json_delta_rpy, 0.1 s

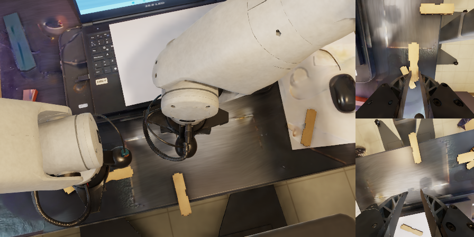R 307 -24 86, 0 0 -100, 25 97 0, 35. L 261 162 64, 0 0 -100, -100 -1 0, 20. Camera 102 39 817, 31 -7 -95, -23 -97 0

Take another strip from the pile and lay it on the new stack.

{"right": {"position": {"x": 5.1, "y": -2.5, "z": 0.2}, "rotation": {"roll": -0.4, "pitch": 0.0, "yaw": -1.3}, "grip": 0.44}, "left": {"position": {"x": -1.5, "y": -3.1, "z": 0.0}, "rotation": {"roll": 0.0, "pitch": 0.1, "yaw": -1.4}, "grip": 0.16}}
